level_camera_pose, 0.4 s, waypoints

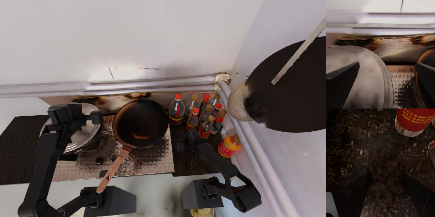R 162 842 358, -9 84 53, 99 0 17, 49. L -394 528 393, -5 49 87, 100 0 6, 86. Camera 885, -1 79 62, 100 2 0
R541711340491584553599500517049 L402632348495549587600500506086

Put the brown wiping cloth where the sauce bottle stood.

R538711344487584552597500524045
